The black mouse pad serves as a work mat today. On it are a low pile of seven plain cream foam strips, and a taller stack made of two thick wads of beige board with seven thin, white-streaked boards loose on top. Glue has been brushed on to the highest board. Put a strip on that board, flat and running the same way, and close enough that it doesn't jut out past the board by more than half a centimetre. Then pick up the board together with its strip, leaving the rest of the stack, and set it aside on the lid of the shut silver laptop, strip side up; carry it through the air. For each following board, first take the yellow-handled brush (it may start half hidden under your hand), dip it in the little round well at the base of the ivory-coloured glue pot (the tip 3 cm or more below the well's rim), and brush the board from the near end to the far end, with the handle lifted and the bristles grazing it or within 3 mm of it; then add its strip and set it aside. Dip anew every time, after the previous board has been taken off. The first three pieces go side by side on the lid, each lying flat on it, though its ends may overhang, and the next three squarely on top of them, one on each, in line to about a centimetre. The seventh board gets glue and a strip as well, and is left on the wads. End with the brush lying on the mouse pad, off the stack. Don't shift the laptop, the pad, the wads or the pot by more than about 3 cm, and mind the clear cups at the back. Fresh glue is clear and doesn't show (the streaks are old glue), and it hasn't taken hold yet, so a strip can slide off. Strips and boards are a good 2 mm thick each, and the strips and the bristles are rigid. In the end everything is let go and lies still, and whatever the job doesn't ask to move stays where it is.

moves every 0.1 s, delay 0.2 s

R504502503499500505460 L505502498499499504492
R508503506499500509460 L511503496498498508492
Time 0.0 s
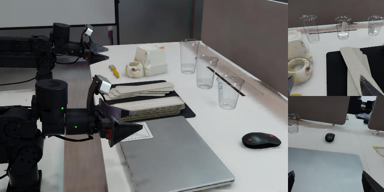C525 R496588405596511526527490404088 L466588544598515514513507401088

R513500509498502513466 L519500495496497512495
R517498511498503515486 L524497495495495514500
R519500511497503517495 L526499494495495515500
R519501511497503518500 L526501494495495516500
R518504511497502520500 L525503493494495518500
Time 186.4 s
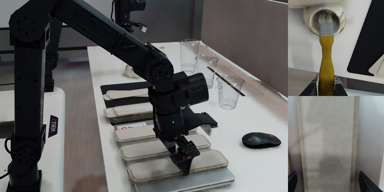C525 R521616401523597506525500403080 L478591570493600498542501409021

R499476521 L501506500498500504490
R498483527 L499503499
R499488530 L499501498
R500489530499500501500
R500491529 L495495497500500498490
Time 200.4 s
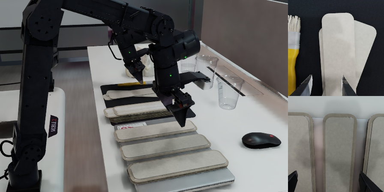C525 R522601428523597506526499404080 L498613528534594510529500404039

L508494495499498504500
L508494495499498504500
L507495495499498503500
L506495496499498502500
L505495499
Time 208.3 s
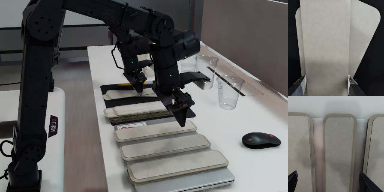C525 R522601428523597506526499404080 L496622523524597508532500405056

hold
L500500499500500500506
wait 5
L500496500
L500491500
L500480499
L500472498
L502467491
L502467484500501500500
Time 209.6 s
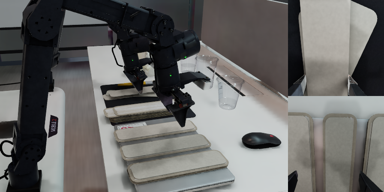C525 R522601428523597506526499404080 L497617523524597508532500405056

L503471477
L504474475501501500500
L504480474
L504482475501501502500
L503485480
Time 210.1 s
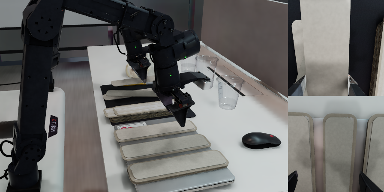C525 R522601428523597506526499404080 L500605513526596507530499405056

L502487484
L500490489
L501491491
L500494496
L499496499
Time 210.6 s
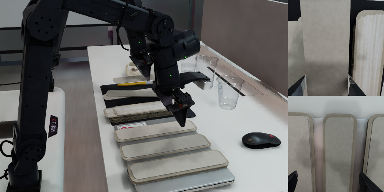C525 R522601428523597506526499404080 L503599503524597506529499404056

L498497502
L499498501
L499498501
L499497501
L500498501
L500498501
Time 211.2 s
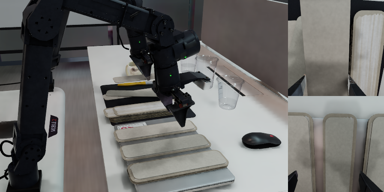C525 R522601428523597506526499404080 L503598503524597507529500404056

hold
hold
L501502493
L501506487
L502512476500501500500
L504517471
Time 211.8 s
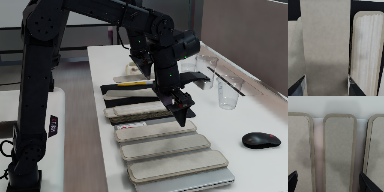C525 R522601428523597506526499404080 L503598501524597508529500404056

L505518468
L505518469
L505519473
L504521476
L503521484
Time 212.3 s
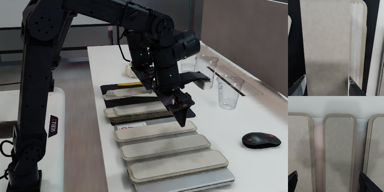C525 R522601428523597506526499404080 L504607487524597508528501404056

L503520489
L503517495
L502516498
L501510499
L501506500
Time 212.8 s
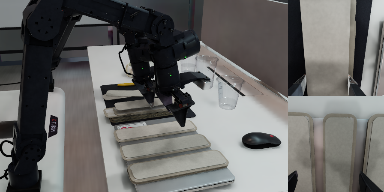C525 R522601428523597506526499404080 L505615482524597508528500404056

L501503500
L500503500
L500503500500501500514
L500503500500501500512
L500502500500500500507
